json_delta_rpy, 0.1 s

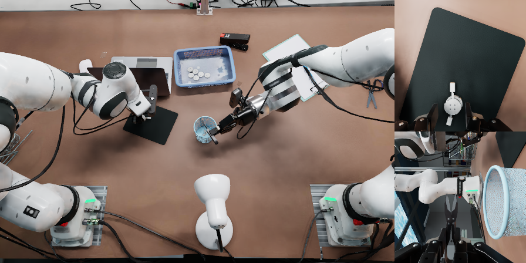R 247 -15 155, -49 87 0, 0 0 -100, 17. L 370 289 44, 0 0 -100, -100 3 0, 42. Camera -46 29 1028, 32 2 -95, -1 -100 -2

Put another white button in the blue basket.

{"right": {"grip": 0.18}, "left": {"position": {"x": -0.1, "y": -0.1, "z": -0.8}, "grip": 0.47}}
